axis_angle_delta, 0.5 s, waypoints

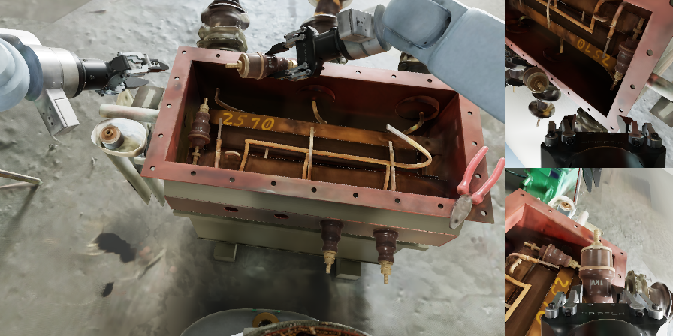R 611 17 752, 18 74 -64, 89 15 43, 41. L 554 234 784, 54 -49 -68, -10 77 -63, 61. Camera 108 28 1380, 40 2 -92, 4 -100 0

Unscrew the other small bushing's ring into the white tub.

right position: 2.7 0.9 3.4; rotation: 0.59 -0.70 0.41 11.5; gripper: 0.0
left position: 2.0 -6.9 4.3; rotation: -0.16 -0.63 -0.76 36.0; gripper: 6.1
